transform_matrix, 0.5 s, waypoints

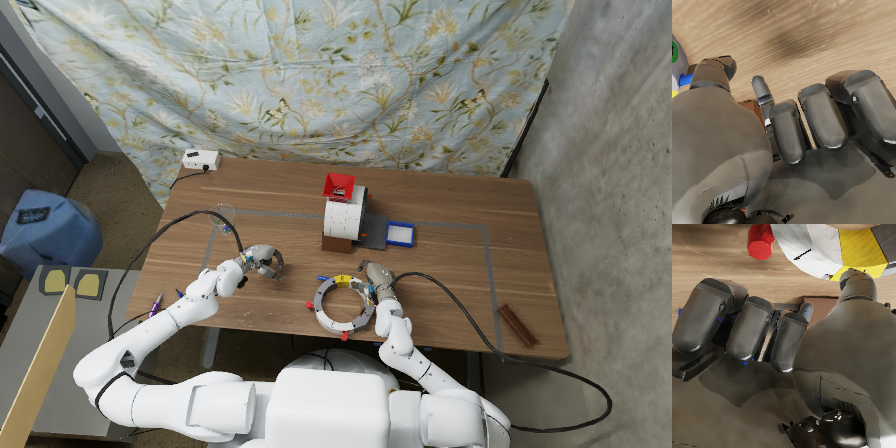R 485 -48 76, 21 45 -87, -93 37 -3, 41, tips -40 -147 235, -36 -199 236, -9 -152 134, 12 -153 130, 32 -157 124. L 478 210 96, -11 -32 -94, 98 10 -15, 21, tips -52 153 226, -51 182 227, -23 155 127, -2 156 126, 18 164 119. Camera -106 5 1329, 54 2 -84, 6 -100 1
right matrix: -0.311 -0.927 0.208 0.485 -0.812 0.373 0.448 -0.048 -0.493 -0.029 -0.869 0.076; gripper: 0.041; thumb: -0.040 -0.147 0.235; index: -0.036 -0.199 0.236; middle: -0.009 -0.152 0.134; ring: 0.012 -0.153 0.130; little: 0.032 -0.157 0.124
left matrix: -0.145 0.983 -0.108 0.478 0.942 0.104 -0.319 0.210 -0.302 -0.148 -0.942 0.096; gripper: 0.021; thumb: -0.052 0.153 0.226; index: -0.051 0.182 0.227; middle: -0.023 0.155 0.127; ring: -0.002 0.156 0.126; little: 0.018 0.164 0.119

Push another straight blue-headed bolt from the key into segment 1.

right matrix: -0.398 -0.884 0.247 0.477 -0.768 0.468 0.437 -0.053 -0.502 -0.016 -0.865 0.073; gripper: 0.046; thumb: -0.040 -0.146 0.235; index: -0.036 -0.200 0.236
left matrix: -0.364 0.900 0.240 0.433 0.759 0.436 -0.484 0.352 -0.540 0.005 -0.841 0.101; gripper: 0.024; middle: -0.023 0.155 0.128
